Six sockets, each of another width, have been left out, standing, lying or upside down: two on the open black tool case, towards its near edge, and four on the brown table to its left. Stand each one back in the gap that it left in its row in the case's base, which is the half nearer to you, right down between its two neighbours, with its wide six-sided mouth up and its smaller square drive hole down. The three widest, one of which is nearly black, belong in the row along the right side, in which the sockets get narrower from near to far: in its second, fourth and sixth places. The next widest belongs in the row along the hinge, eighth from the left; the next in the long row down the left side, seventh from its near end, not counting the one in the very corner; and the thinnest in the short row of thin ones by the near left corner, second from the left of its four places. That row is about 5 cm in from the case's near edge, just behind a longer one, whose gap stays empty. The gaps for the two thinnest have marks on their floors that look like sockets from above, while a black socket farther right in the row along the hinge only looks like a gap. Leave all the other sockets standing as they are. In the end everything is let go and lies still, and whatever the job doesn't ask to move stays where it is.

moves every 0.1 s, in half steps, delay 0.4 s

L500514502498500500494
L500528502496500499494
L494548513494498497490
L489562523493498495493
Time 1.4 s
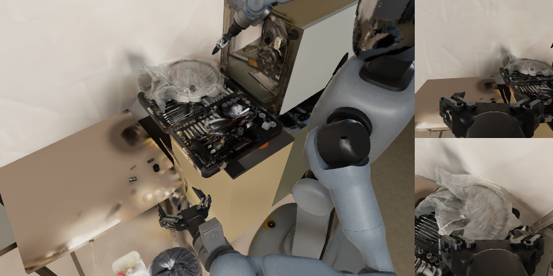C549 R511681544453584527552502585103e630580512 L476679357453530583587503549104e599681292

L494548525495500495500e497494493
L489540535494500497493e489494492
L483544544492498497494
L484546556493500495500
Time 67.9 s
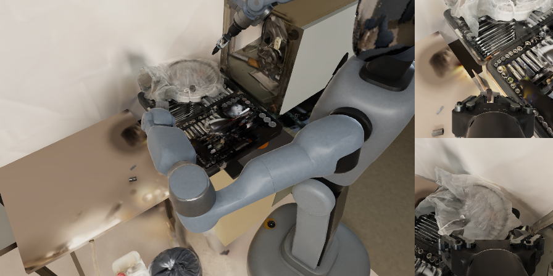C549 R511681544453584527552502585103e630580512 L463724446495583556600504503012e496638321

L563514495526482502490
L553514494522484501490
L545514495518486501490
L529510496508494499490
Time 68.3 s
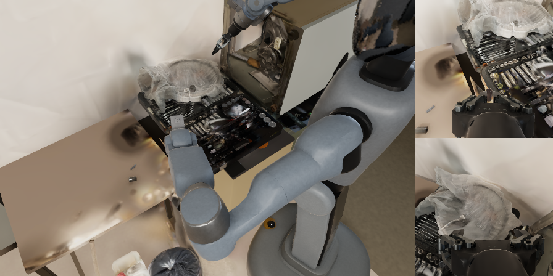C549 R511681544453584527552502585103e630580512 L472723445482568571598504521012e503639309

L523512497506496499490
L512508498510492503490
L521514495508492501490
L523514497506494499490
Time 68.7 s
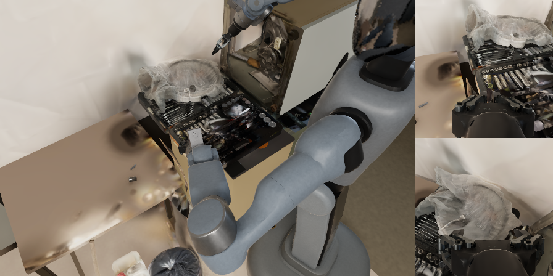C549 R511681544453584527552502585103e630580512 L479725445475559577595502530012e506641305

L518510501508496501490
L516512498508494501490
L517514496506494501490
L516510500
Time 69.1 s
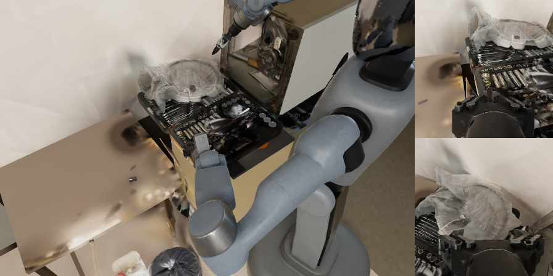C549 R511681544453584527552502585103e630580512 L481726444469554578593502536012e506642305

L510506499
L504502501
L504502501
L504502501
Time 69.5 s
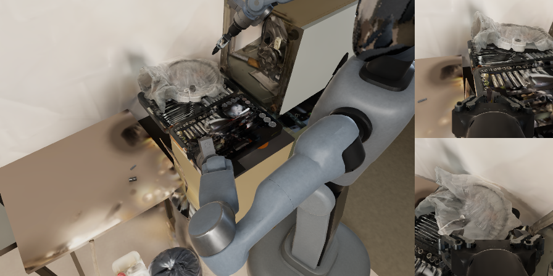C549 R511681544453584527552502585103e630580512 L483727444466550579592502539012e506643305

L504502501
L504502499
hold
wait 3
L500510498
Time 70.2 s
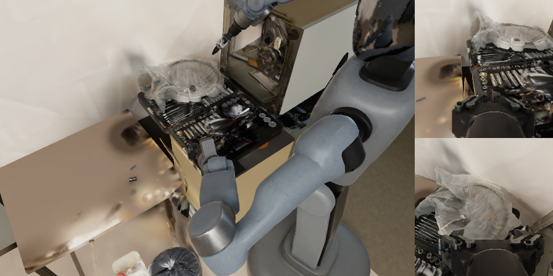C549 R511681544453584527552502585103e630580512 L483727444466550580592501539012e506644305

L502518498502500500490
L501518496
L497516495
L496514499
L498516500
L498514500
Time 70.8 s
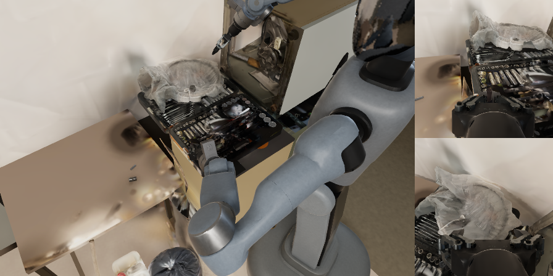C549 R511681544453584527552502585103e630580512 L484730444466549580592501539012e506645306

L496512499
L498512500
L498512498
L498512498
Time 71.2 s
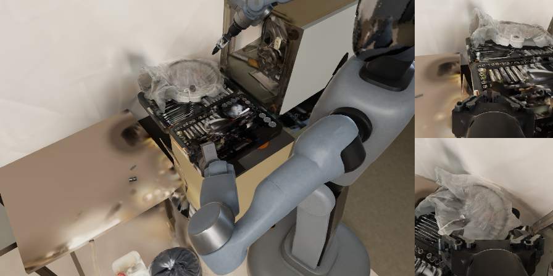C549 R511681544453584527552502585103e630580512 L484732444466549580592501539012e506646307

L496506499
L496502499
hold
hold
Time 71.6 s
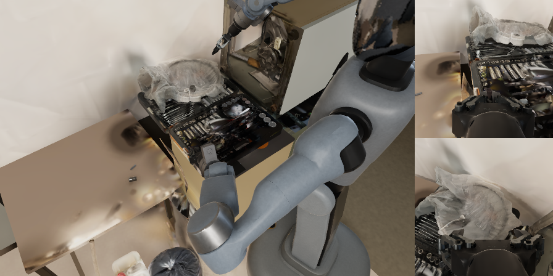C549 R511681544453584527552502585103e630580512 L484734444466549580592501539012e506647307

hold
L498500500500500500514
L498500500500500500508
L500500500500500500506
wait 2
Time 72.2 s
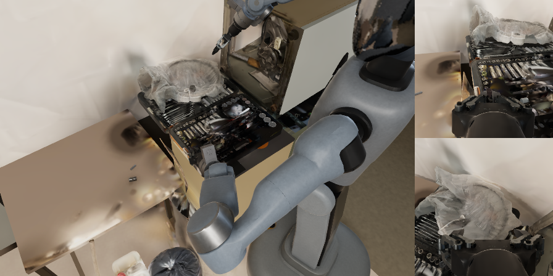C549 R511681544453584527552502585103e630580512 L484734444466549580592501539013e506647307

hold
L496488499498498500500
L492476499496494497500
L471476494491484495500
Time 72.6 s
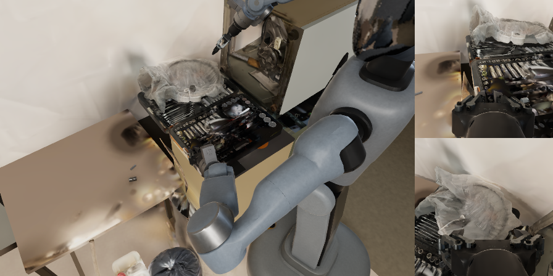C549 R511681544453584527552502585103e630580512 L484734444466549580592501539020e506647307

L457484488487478492500
L447488486485474490500
L445492488484472487500
L443492490486472486500
L441494487486472486500
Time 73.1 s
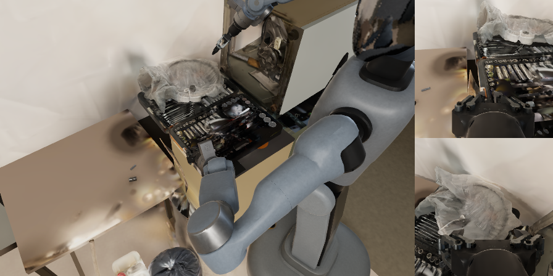C549 R511681544453584527552502585103e630580512 L479733441461555574589501546020e505645307

L436500482486470486505
L437500487488472484505e488520527
L436502484488470482505e490522527
L436506481488468482500
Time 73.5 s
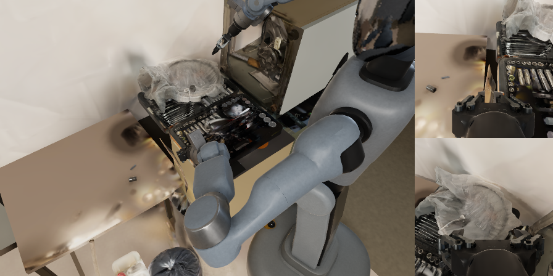C549 R511681544453584527552502585103e630580512 L467733437454569555575498566020e503646311

L438510481490470482500
L436508482492470483500
L434510480493470481500
L436512482493470479500
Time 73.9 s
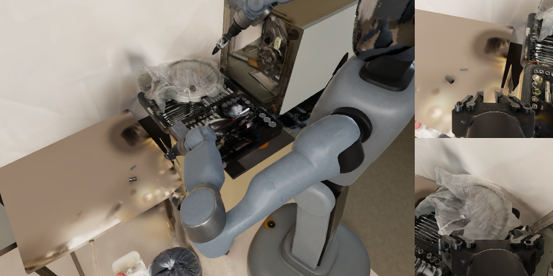C549 R511681544453584527552502585103e630580512 L456734433454580538559496580025e500648317

L432514480495468479505
L434518480497468481505
L436522479497468479505
L440524479497468477500
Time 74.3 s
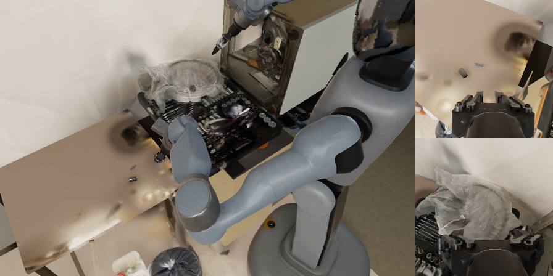C549 R511681544453584527552502585103e630580512 L446737430459587526543493590025e497650324

L438526479499468480500
L443530477501468480500
L464520483502480488500
L468520485501482490500
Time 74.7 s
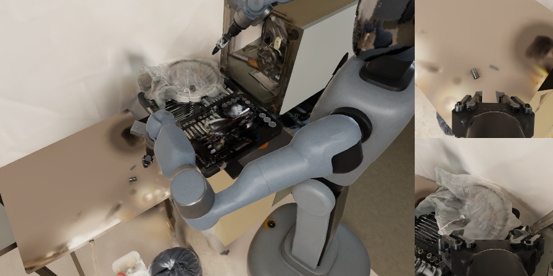C549 R511681544453584527552502585103e630580512 L436741427469594516522490597030e495652333

L475524492502480486500
L473526490502480486500
L479512491501488494500
L485512492501490496500
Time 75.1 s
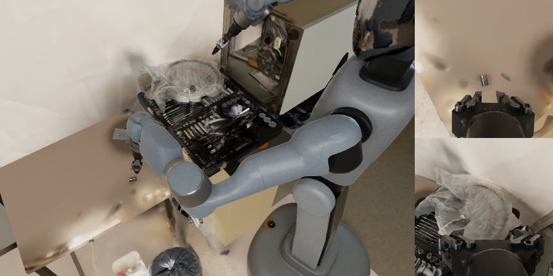C549 R511681544453584527552502585103e630580512 L427747424478597512502488599031e493654342

L490514499503490494500
L490516499503490492500
L491514495501492494500
L492512497501492496500
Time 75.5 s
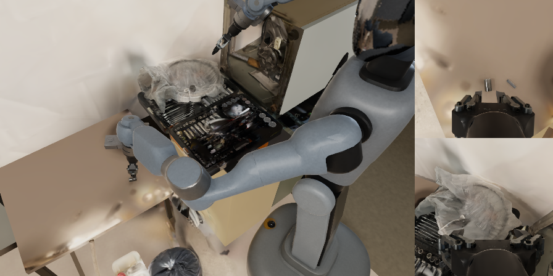C549 R511681544453584527552502585103e630580512 L423751422484598511491487599031e493656347

L496510499503492496500
L494510497503492494500
L495512495501494494500e506518517
L496508497e504516511
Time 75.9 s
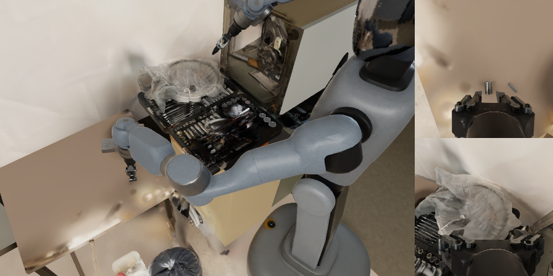C549 R511681544453584527552502585103e630580512 L422753422487598511485487598031e493657350

L500506500
hold
hold
hold
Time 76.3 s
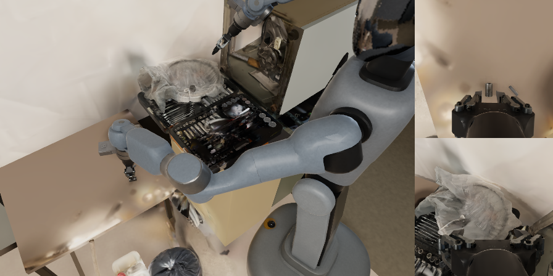C549 R511681544453584527552502585103e630580512 L420755422489599512480486597031e493658352

hold
L502512502
L501522504500498500500
L500526502
L498524500
L496518497
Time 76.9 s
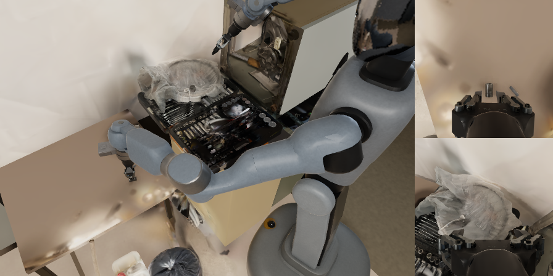C549 R511681544453584527552502585103e630580512 L420756422489599512480486597031e494659354

L498514498
L498506498500500500469
L501504496500500500469
L500502498500500500479
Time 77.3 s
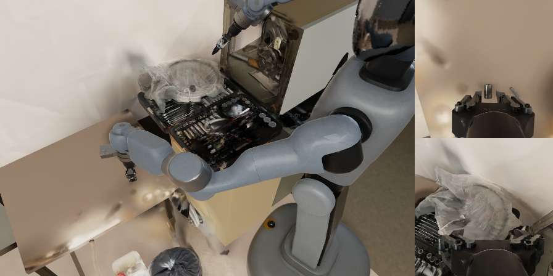C549 R511681544453584527552502585103e630580512 L420759423489599512479486597031e494661355

L501502496498500500482
L500502498498500500482
L500502498500500500482
L500496498
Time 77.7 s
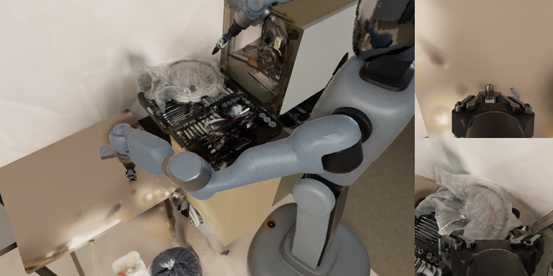C549 R511681544453584527552502585103e630580512 L420760423489599513479485597018e494661356

L500490498
L500482500
L499474504
L497478506
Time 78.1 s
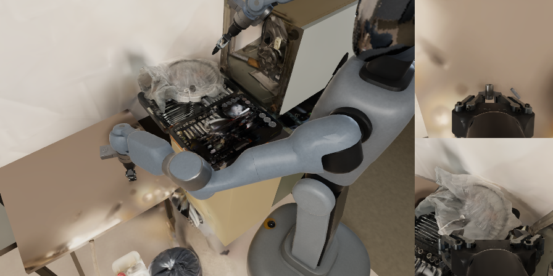C549 R511681544453584527552502585103e630580512 L420760423489599512479486597018e494661356

L497486508
L497492506
L497494504
L497494504
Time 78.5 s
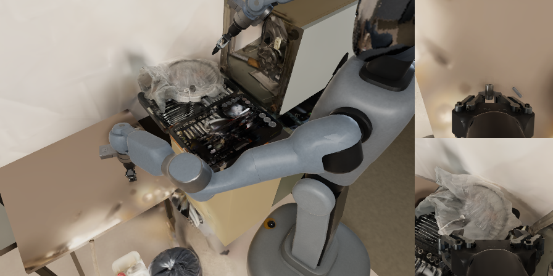C549 R511681544453584527552502585103e630580512 L421758422490599512479486597018e494660355

L497494504
L497494504
L498496502
hold
hold
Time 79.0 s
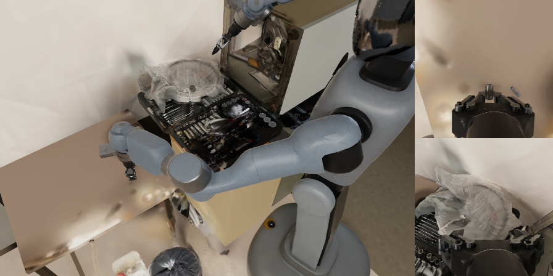C549 R511681544453584527552502585103e630580512 L421758422490599512479486597018e494660354

hold
L500500500497502504490
L500498500497504508490
L500500500493508517490
L500502498493512523490
L508504503492516527490
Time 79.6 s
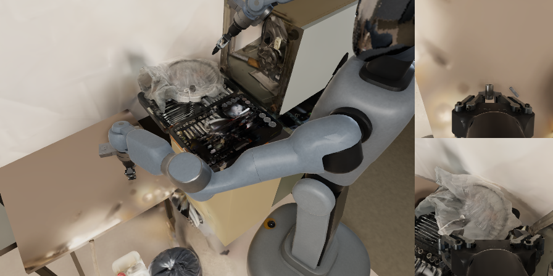C549 R511681544453584527552502585103e630580512 L420757423489599512479486597018e494660353

L505500505491518531490
L507502505491518531490
L507504505493518531490
L508504503495518534490
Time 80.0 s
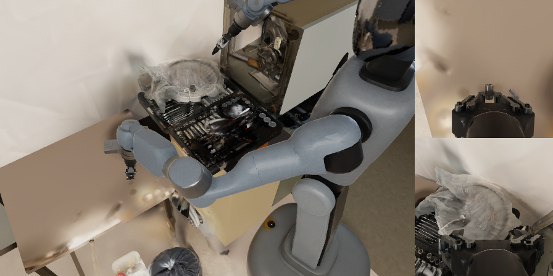C549 R511681544453584527552502585103e630580512 L418756422474596508487488598018e494660348

L508506501495518534490
L510508503495518532490
L508506503497516532490
L504506501499516532490e518524474
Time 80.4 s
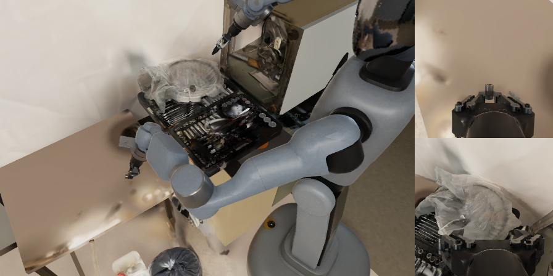C549 R511681544453584527552502585103e630580512 L417755422452587508501491600018e496661341

L504508499499516532490e520526475
L506510499501514533490
L504508499501514533490
L507512497504516531490
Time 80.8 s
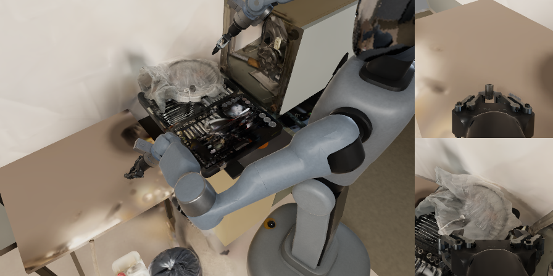C549 R511681544453584527552502585103e630580512 L416754422435575512512495599018e498662336

L503512496503514533490
L501512492503514533490
L503514494506514531490
L501514492508512529490e527542498
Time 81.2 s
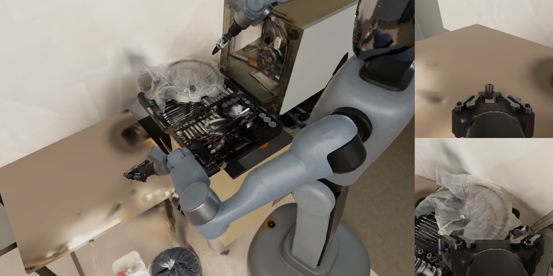C549 R511681544453584527552502585103e630580512 L416754423419554522525497597018e501667333

L501514494508512529490e530548502
L499518492505508521490
L497520490500504512490
L499514496501502506490
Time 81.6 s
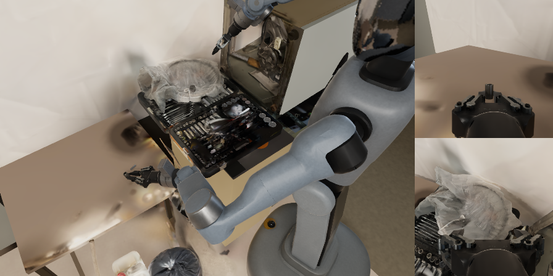C549 R511681544453584527552502585103e630580512 L415754423411532533535500594018e504672332

L502514498e518522499
L502512498498500500517e517518494
L503506496498498500517
L502502500500500500515
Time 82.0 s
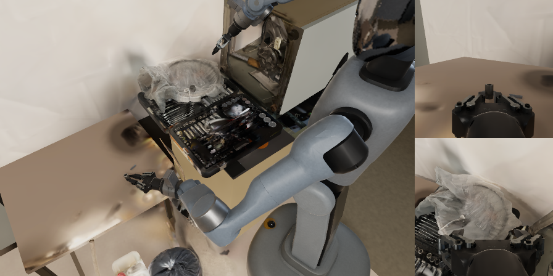C549 R511681544453584527552502585103e630580512 L415756423410522537538501592018e508678333

L504504501500502500505
L504504501
hold
hold
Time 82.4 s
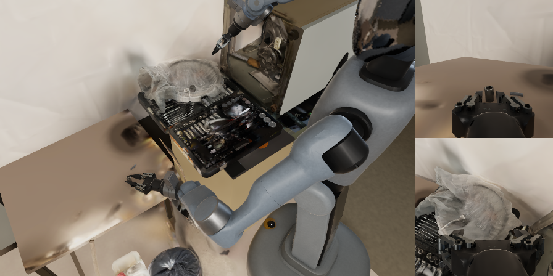C549 R511681544453584527552502585103e630580512 L415757422410522537538501593031e510680333

L500500500499500496500
L500498500497500493500
L502494500494500485500
L501490504493500479500
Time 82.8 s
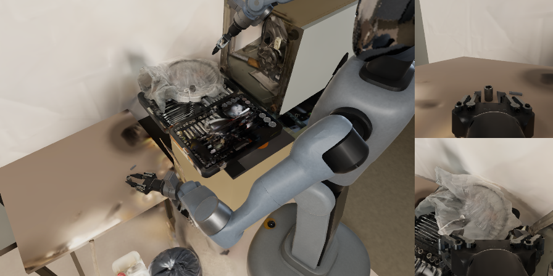C549 R511681544453584527552502585103e630580512 L415758422410522537538501592034e510680332

L501484506492500475500e490470472
L503486508490500470500e490470474
L505486509489500468500
L503484508489502468500
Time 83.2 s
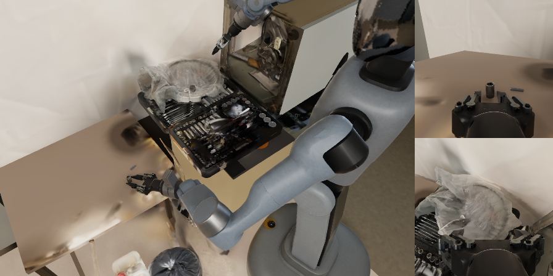C549 R511681544453584527552502585103e630580512 L415759421412532535538502592034e508677330

L503484510491502468500
L499486506488500470500
L501490506488500470500
L499490506488500470500
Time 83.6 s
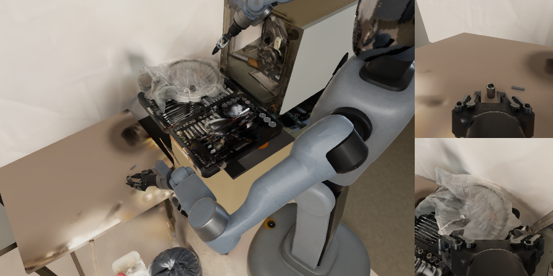C549 R511681544453584527552502585103e630580512 L416758421422555531538502592034e506671326

L496490501492500483500
L493490503e502504502
Le507510497
L504504501
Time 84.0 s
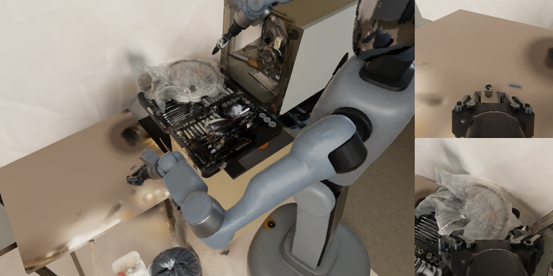C549 R511681544453584527552502585103e630580512 L418758421437574525539501592034e503666327

hold
hold
hold
hold
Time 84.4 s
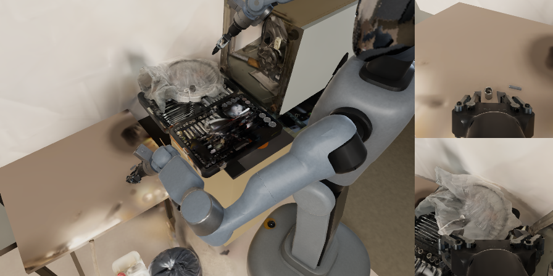C549 R511681544453584527552502585103e630580512 L417757422438575525538501592034e502666328

hold
L498498500502500500494
L494498501502502500494
L494498499500500500467
